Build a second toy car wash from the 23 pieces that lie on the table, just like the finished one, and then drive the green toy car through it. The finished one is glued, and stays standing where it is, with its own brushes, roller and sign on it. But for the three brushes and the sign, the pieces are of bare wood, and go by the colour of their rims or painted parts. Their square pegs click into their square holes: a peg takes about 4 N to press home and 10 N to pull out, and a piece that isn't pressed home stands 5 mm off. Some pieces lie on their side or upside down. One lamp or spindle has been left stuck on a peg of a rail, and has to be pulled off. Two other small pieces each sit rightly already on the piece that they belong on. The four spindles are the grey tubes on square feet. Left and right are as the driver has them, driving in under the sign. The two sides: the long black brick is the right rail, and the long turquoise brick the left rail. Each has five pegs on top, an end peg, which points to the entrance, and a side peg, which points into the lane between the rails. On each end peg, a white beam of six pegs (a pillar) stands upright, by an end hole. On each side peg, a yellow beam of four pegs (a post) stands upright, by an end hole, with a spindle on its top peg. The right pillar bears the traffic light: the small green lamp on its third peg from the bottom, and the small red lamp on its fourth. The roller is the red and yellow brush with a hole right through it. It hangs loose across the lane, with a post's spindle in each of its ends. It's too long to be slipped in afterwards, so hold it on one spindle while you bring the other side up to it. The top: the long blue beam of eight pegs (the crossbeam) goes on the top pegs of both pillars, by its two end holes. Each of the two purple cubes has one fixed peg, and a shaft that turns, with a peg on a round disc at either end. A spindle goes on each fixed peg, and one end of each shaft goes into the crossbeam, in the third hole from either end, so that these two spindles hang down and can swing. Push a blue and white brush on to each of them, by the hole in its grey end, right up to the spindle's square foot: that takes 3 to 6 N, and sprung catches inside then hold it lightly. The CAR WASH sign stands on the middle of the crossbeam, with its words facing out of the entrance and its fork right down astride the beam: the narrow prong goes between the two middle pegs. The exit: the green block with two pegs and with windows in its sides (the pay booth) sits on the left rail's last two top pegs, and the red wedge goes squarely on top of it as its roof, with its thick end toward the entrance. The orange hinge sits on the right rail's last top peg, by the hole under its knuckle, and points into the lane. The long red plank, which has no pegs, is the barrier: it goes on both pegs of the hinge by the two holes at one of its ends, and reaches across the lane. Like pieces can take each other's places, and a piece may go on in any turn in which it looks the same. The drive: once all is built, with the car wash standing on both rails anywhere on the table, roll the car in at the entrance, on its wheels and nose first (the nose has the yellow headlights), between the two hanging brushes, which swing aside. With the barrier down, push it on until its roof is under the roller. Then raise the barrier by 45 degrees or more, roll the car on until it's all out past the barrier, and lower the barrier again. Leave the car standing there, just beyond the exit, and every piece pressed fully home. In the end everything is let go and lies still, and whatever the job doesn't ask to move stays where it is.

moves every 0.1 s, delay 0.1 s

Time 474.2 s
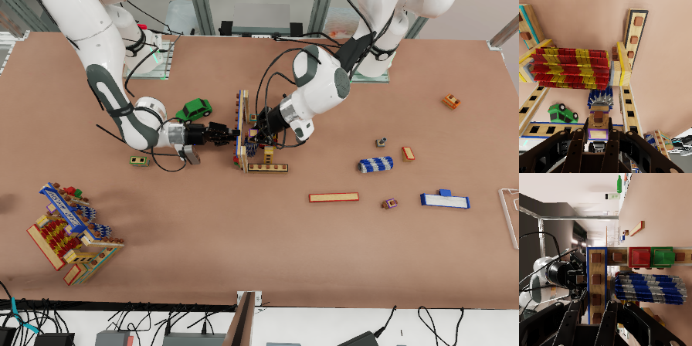C571 R482692351600500499500600500032e385590406 L492692351439579500500501400032e597578424

hold
hold
hold
hold
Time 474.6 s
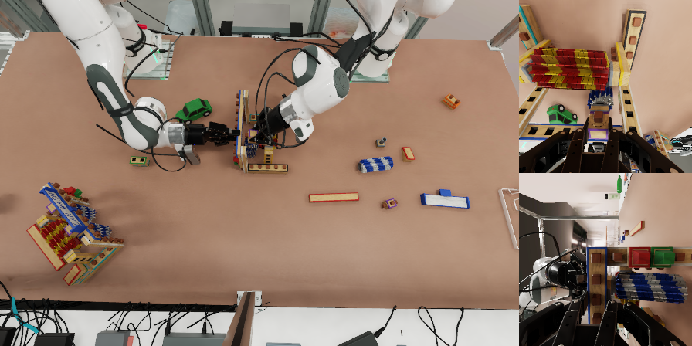C571 R482692351600500499500600500032e385590406 L492693351439579500500500400032e596578424

hold
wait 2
L501499500500501492490
L502499500500501484490
L499498499500501485490
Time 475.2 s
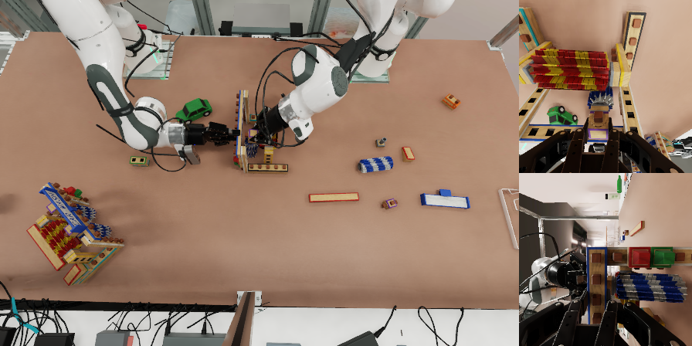C571 R482692351600500499500600500032e385590406 L493693351445583500500500400032e596578425

L496497500501501491490
L497498501501502496490
L500502501
L502502500
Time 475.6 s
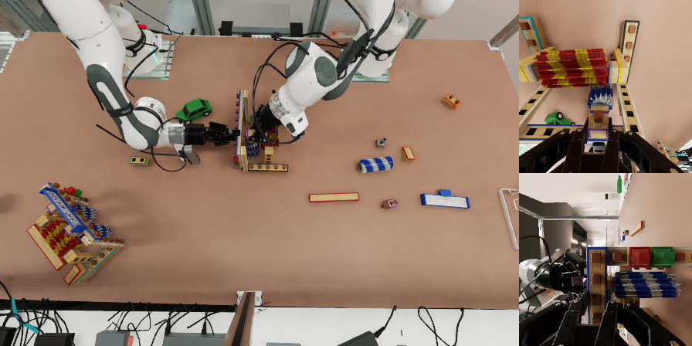C571 R482692351600500499500600500032e385590406 L492692351451587499500498400032e594578426

L501502500
hold
hold
L499500501
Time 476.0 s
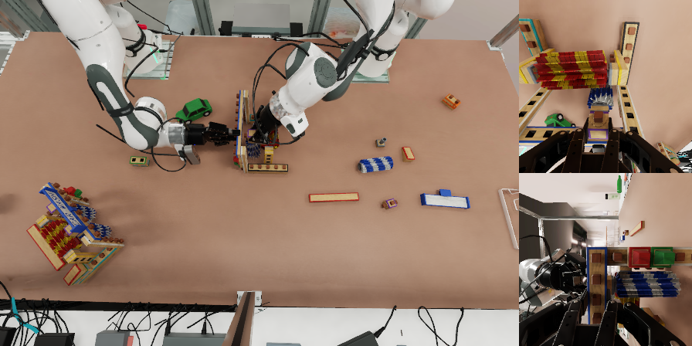C571 R482692351600500499500600500032e385590406 L492693351451587500499499400032e594578426

L498500500
L498501501
hold
L499501500
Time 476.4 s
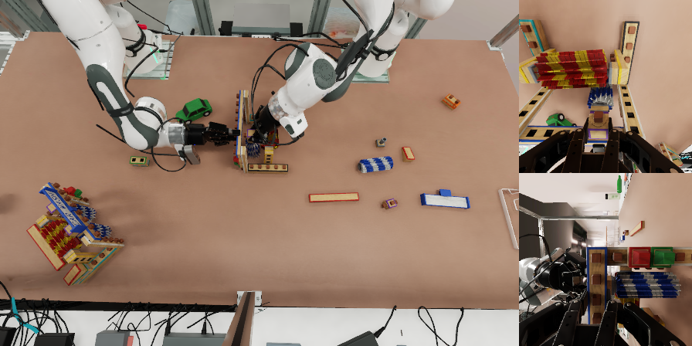C571 R482692351600500499500600500032e385590406 L491693351452588501498500400032e593578426

hold
L499500500
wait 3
L499500500
hold
L499501500
L499501500
L499501500
L498500500
hold
L498500500
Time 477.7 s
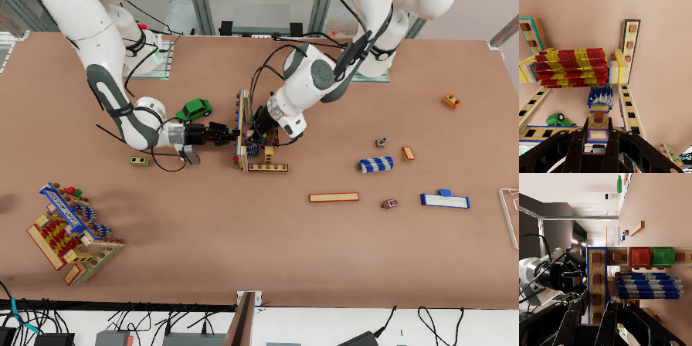C571 R482692351600500499500600500032e385590406 L491693351452588501498500400032e593579425

hold
hold
L499501500
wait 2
L499500500
L498500500
hold
L497500500
L497500499
L496500500
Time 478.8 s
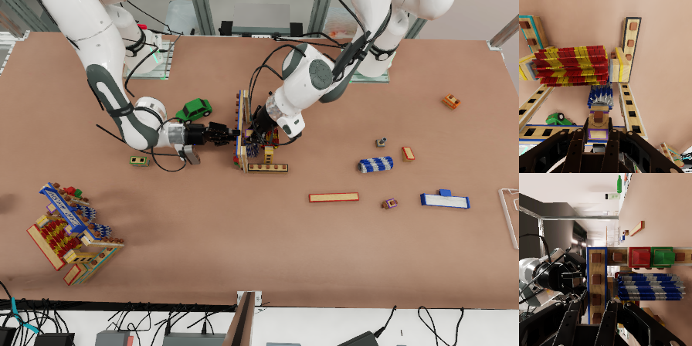C571 R482692351600500499500600500032e385590406 L490693351452588501498500400032e592579425

L496500500
L497500500
L498500500
hold
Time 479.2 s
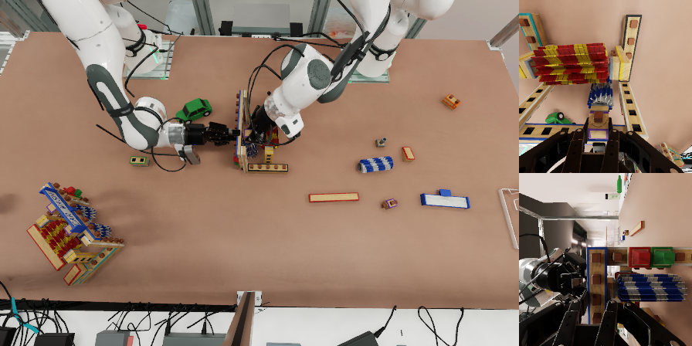C571 R482692351600500499500600500032e385590406 L489693351452588501498500400032e592579425

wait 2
R503499501 L495499500
R505499502500499500490 L491498501500500501490
R508498503 L488497502
R510497503500498500490 L484496502500500502490
R513497504 L481495503
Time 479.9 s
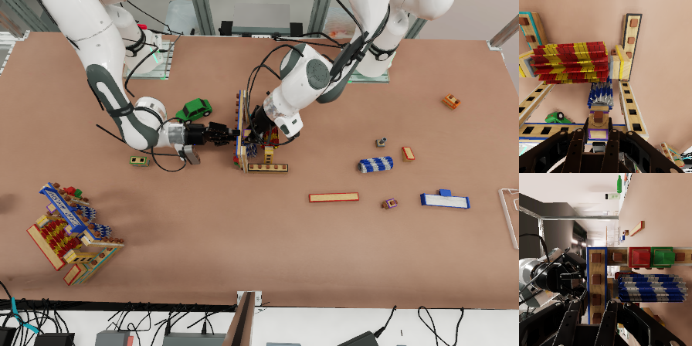C571 R482692351600500499500600500032e385590406 L488693351452588501499500400032e592580425

R515496505499498499490 L479494504500500503490
R515496505 L481494503500500503490
R515496505 L481494504500500503490
R515496505 L481494504500500503490
R515496505 L481494504500500503490
R515496505 L481494504500500503490
R515496505 L481494504500500503490
R515496505 L481494504500500503490
R516496505 L481494504500500503490
R511497504 L487496502
R508498503500499500490 L492497501500500502490
R505499502 L495498501
R505499502 L495499501
R503499501 L498499500500500501490
R500500500 L501500499
R498501500 L504501499
R496501499500500500490 L507502498500500500490
R494502498 L509503498
R494502498 L509503498
R494502498 L509503498
R494502498 L509503498
R494502498 L509503498
R494502498 L509503498
R494502498 L509503498
R494502498 L509503498
R494502498 L509503498
R496501499 L507502498
R498501499 L505501499
R499500500 L502501499
R501500500 L500500500
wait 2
R501500500500499500522 L500500500500500500522
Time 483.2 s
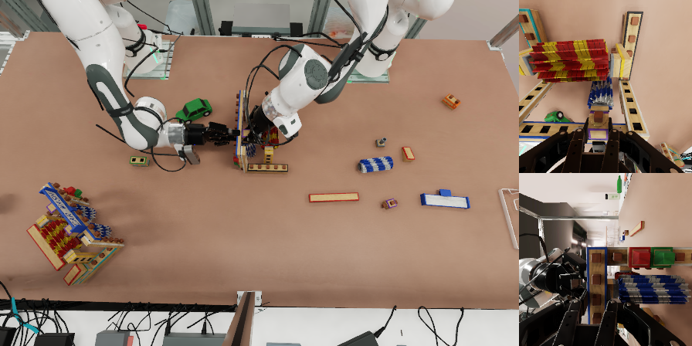C571 R482692351600500499500600500032e385590406 L487693351452588501499500400032e591580425

R501500500500499500522 L500500500500500500522
R501500500500499500522 L500500500500500500522
R501500500500499500516 L500500500500500500516
R502500501
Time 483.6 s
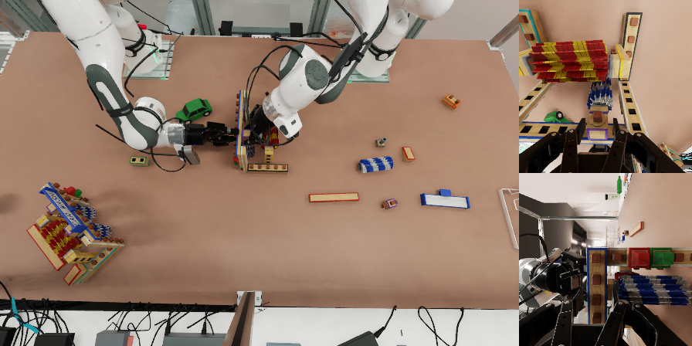C571 R482692350600500499500600500054e385590406 L488693350452588501499500400053e591580425

R502499501 L498500502
R502499501 L498500502
R502499501 L498500502
R502500502 L499500502
R502500501 L499500501
R502500501
R502500500
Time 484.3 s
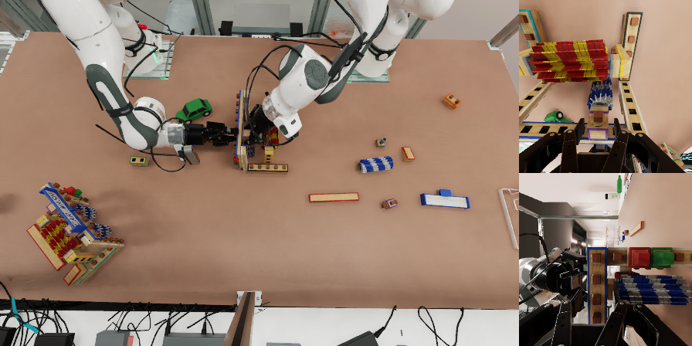C571 R482692351600500499500600499054e385589406 L487693351452588501499500400053e591580425

L507487500
L515474500
L516472500
L531475499
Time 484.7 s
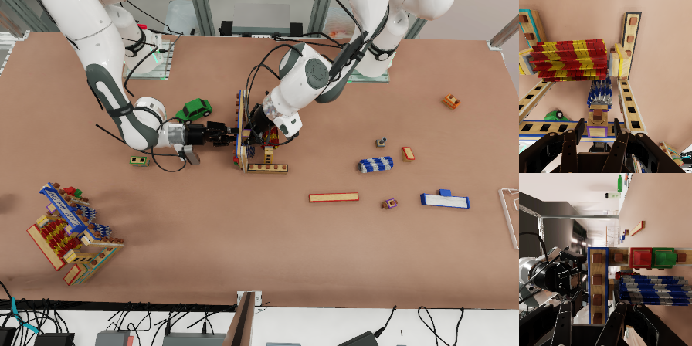C571 R482692351600500500500600499054e385589406 L488690350451587500499500400053e592579425

L544484499501500498500
L554493499501500497500
L556499493500501496500
L554502487500501497500
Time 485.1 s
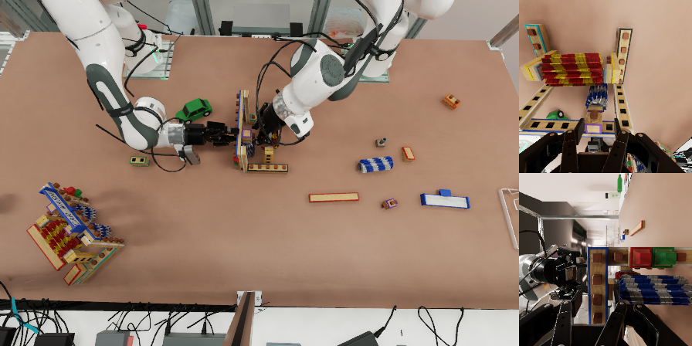C571 R482692351600500500500600500054e385589406 L498687347453588500501501400053e597576427

L551503482500502497500
L537502488500502498500
L538502491500502498500
L541503494500502498500
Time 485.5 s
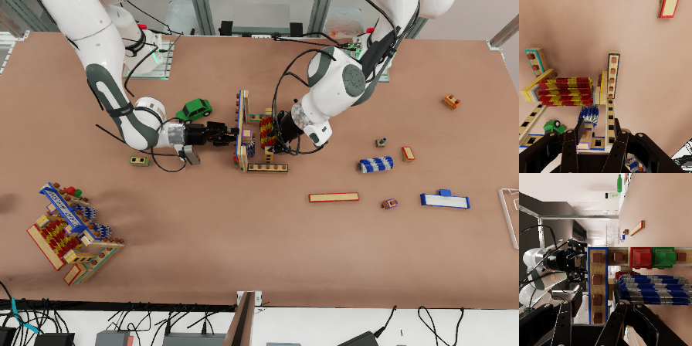C571 R482692351600500500500600500054e385589406 L510689340455589500501501400053e600575426

L548505495500502497500
L540502498500502498500
L543501500500502498500
L545501502500502498500
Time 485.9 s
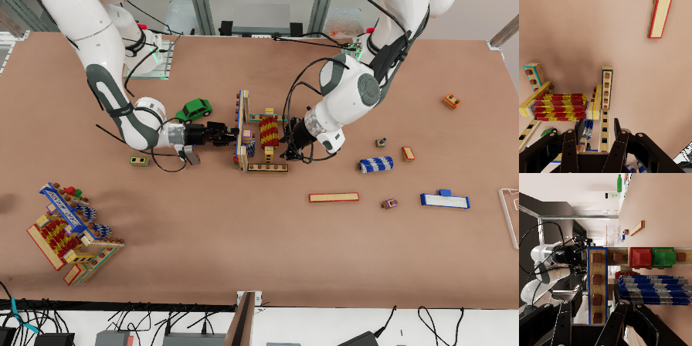C571 R483692351600500500500600500054e385590406 L520692337457590500501501400053e602575425

L551502502500502498500
L542500503
L543500505500502498500
L545500506
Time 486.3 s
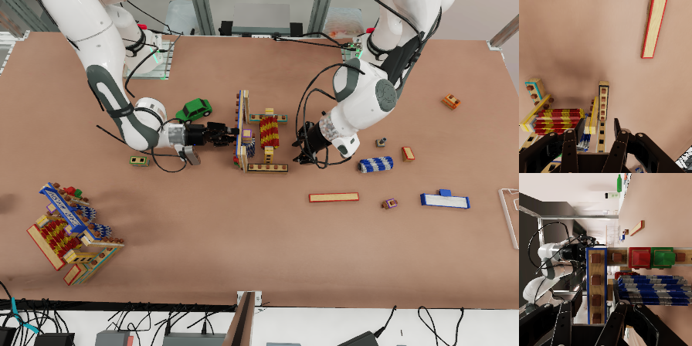C571 R483692351600500500500600500054e385590406 L531694335458591500501501400053e605574425

L550502506500502498500
L541500507
L543500509
L544500510500502498500
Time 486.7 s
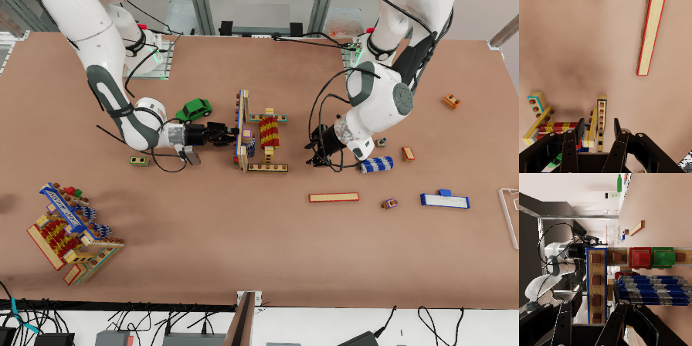C571 R483692351600500500500600500054e385590406 L543697334460592500501501400053e608573426

L550502511500502498500
L540500511
L542500513
L544500514500503498500
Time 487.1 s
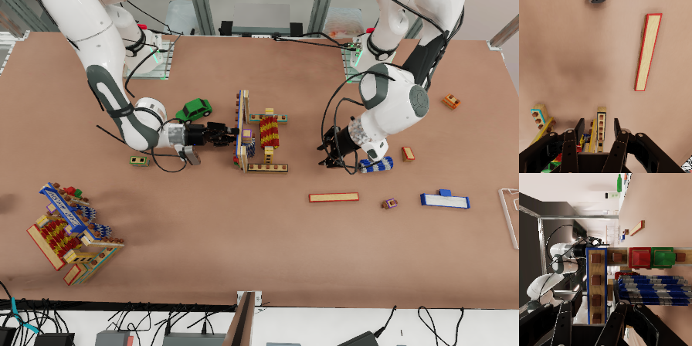C571 R483692351600500500500600500054e385590406 L554699334462592500501501400053e611572427

L550501516500503498500
L540499515
L542499516
L543500518499502498500
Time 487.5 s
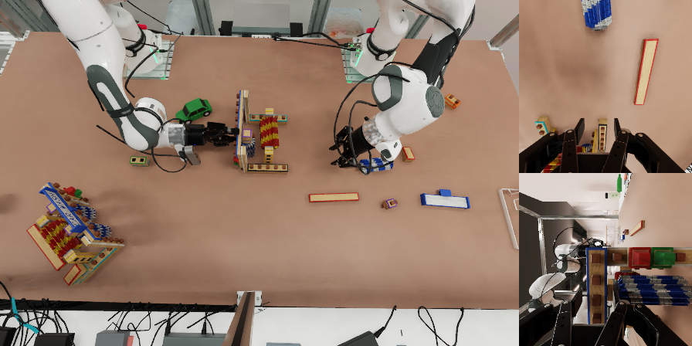C571 R483692351600500500500600500054e385590406 L565701335463593500501501400053e614570428

L548501520499502498500
L539499518
L540499519
L542499520499502498500
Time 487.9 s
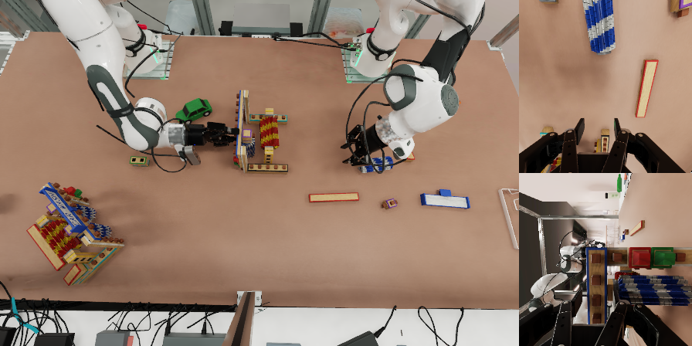C571 R483692351600500500500600500054e385590406 L576703338465593500501501400053e617569430

L548501522499502498500
L538499519
L539499521499502498500
L540500522499502498500
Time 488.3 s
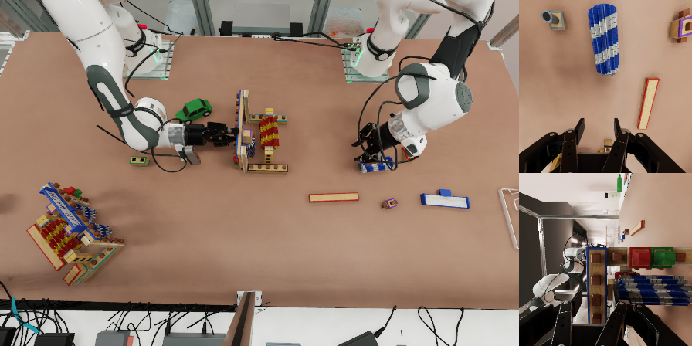C571 R483692351600500500500600500054e385590406 L587705341466594501501501400053e619568432

L545501525499502498500
L536499521
L538499523
L539499524498502498500
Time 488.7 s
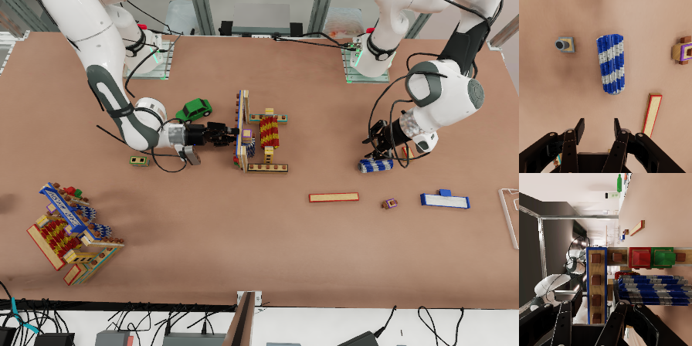C571 R483692351600500500500600500054e385590406 L598707345468595501501502400053e622567434

L544501527498502498500
L535499523498502498500
L534499526498502498500
L534500530498502498500
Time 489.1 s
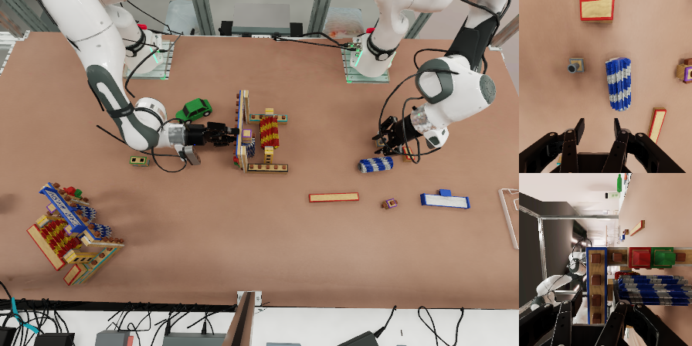C571 R483692351600500500500600500054e385590406 L608709350469595502500502400053e624566437

L538502534498501498500
L530501528497501498500
L532503527497501498500
L532504525497502498500
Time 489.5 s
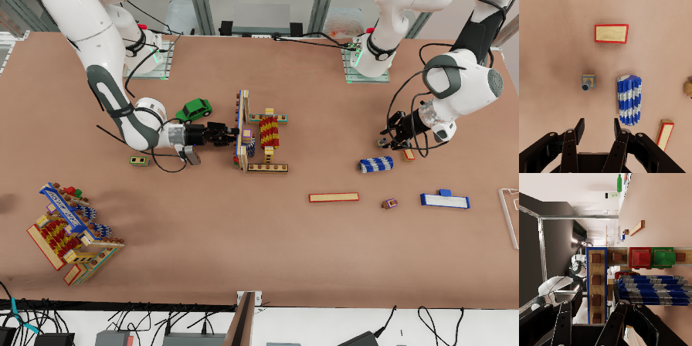C571 R483692351600500500500600500054e385590406 L617711357471596502501503400053e626566439

L534506525497502498500
L530504522497501498500
L525506517497501498500
L519507513497501498500
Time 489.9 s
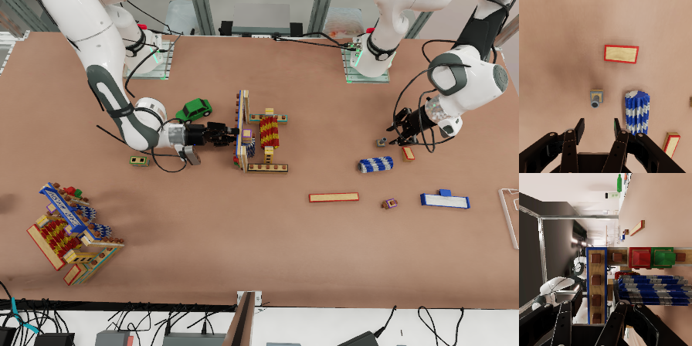C571 R483692351600500500500600500054e385590406 L626714361472596502501502400053e628565440

L516508510498502498500
L514509509498502498500
L512508507
L509509506
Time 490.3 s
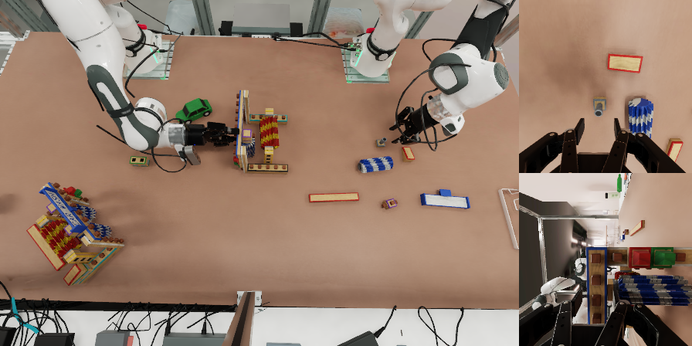C571 R483692351600500500500600500054e385590406 L629716363474596501500501400053e628565440

L506510505
L503512504
L502513504
L500513503
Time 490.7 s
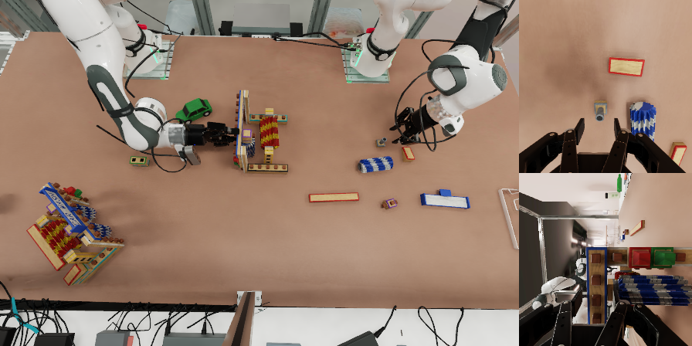C571 R483692351600500500500600500054e385590406 L630718364475597502499502400053e628566438

L499510502
L498507501
L498505500
L497503500
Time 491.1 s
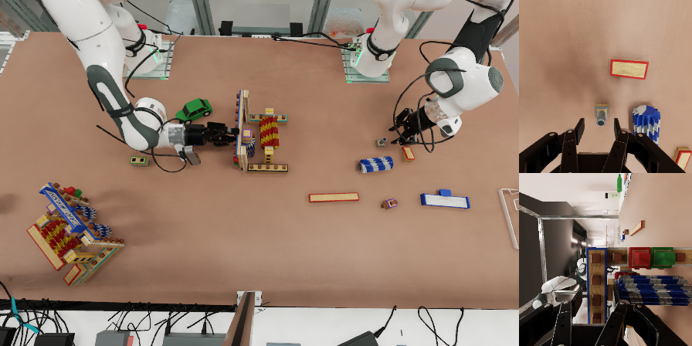C571 R483692351600500500500600500054e385590406 L630720364475597502499502400053e628566437

L498502501
L499502502
L500501502
hold
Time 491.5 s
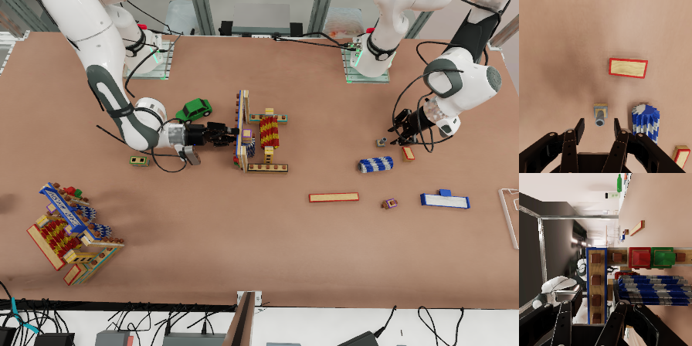C571 R483692351600500500500600500054e385590406 L630721364475597500499500400053e628567436

hold
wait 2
L497507500
L495515499
L494521499
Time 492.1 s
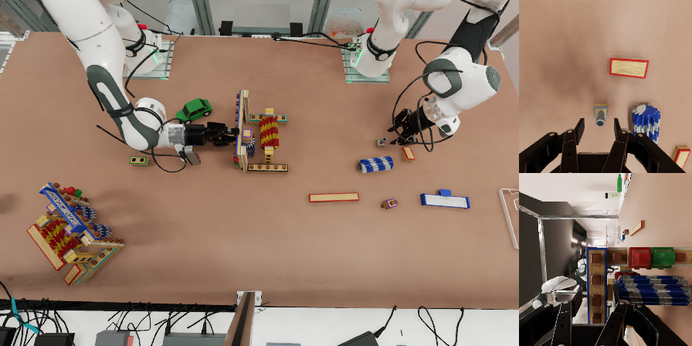C571 R483692351600500500500600500054e385590406 L629721364474597499500499400053e627567435

L495525500
L497521499
L498518497
L498515495
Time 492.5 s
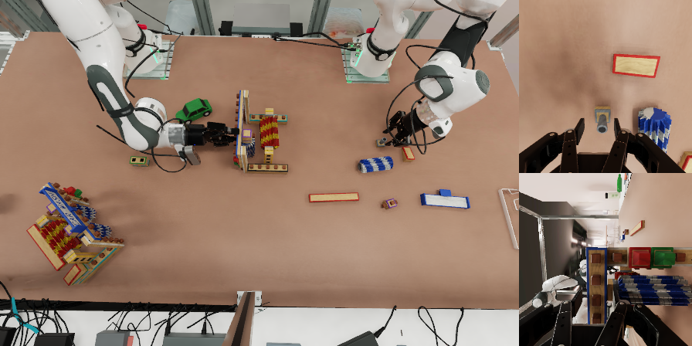C571 R483692351600500500500600500054e385590406 L628728366475597500499500400053e626569430

L497512493
L498510492
L498510492
L498510492
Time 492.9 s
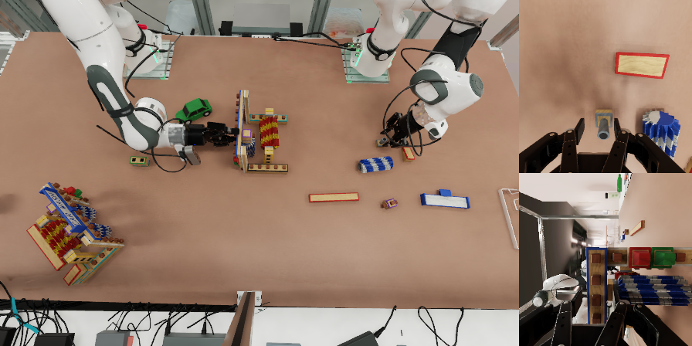C571 R483692351600500500500600500054e385590406 L627731366475597500499500400053e625570427

L498508492
L498508493
L499508493
L499506493
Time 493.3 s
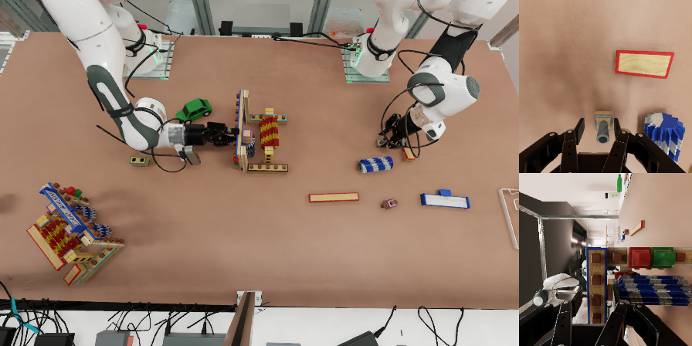C571 R483692351600500500500600500054e385590406 L626733366475597500499500400053e625571425

L500505492
L500503492
L500502492
L500502493
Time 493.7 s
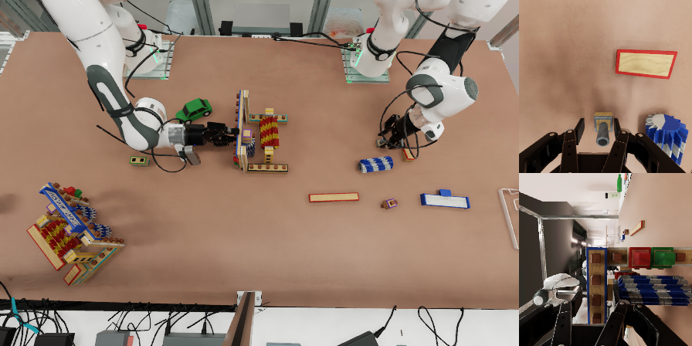C571 R483692351600500500500600500054e385590406 L626733366475597500499500400053e624572424

L500502493
L500502494
L500502496
L500501498
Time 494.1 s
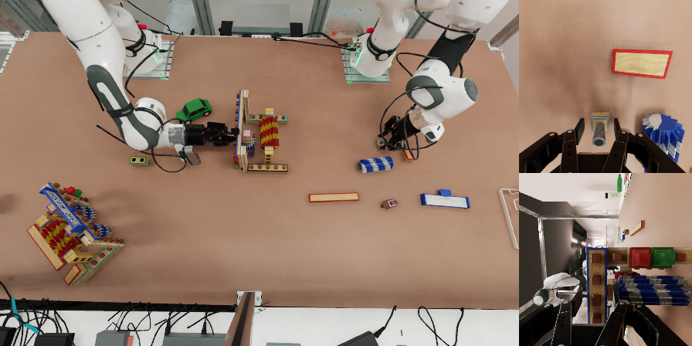C571 R483692351600500500500600500054e385590406 L626734364475597500499500400053e624572423

hold
hold
L500498501
L499498501
